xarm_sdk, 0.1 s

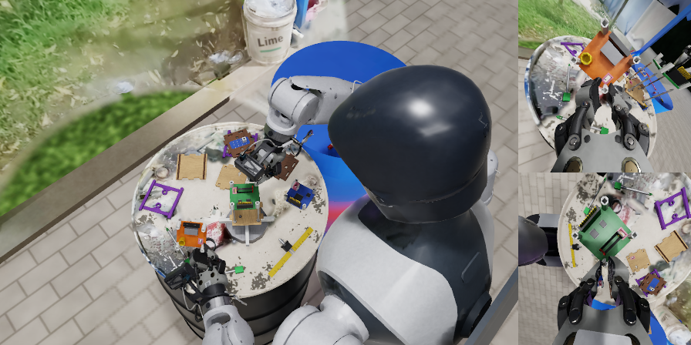R 386 -13 203, -3 51 -86, 100 4 -1, 10. L 374 197 122, 87 -47 -13, -33 -77 56, 11. Camera -13 398 1192, 36 -37 -86, -72 -70 0
right.set_servo_cartesian([386.0, -12.6, 203.3, -179.3, -30.4, 91.8])
right.set_gripper_position(72)
left.set_servo_cartesian([374.5, 197.5, 122.3, 103.4, -55.2, 50.8])
left.set_gripper_position(75)

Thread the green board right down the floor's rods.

right.set_servo_cartesian([386.7, -15.0, 203.4, -179.4, -30.2, 91.7])
right.set_gripper_position(0)
left.set_servo_cartesian([374.6, 197.6, 122.3, 103.4, -55.2, 50.7])
left.set_gripper_position(0)
